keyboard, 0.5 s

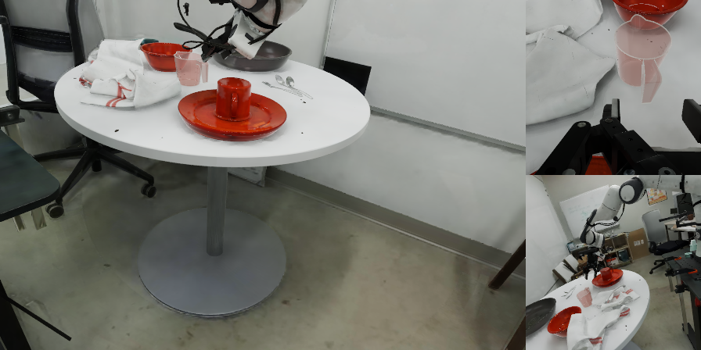R -103 247 966, -53 62 58, 73 -3 68, 59. Camera 361, 5 53 85, 99 -10 0

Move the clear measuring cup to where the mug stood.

> a5 f6 w18 q3 x1
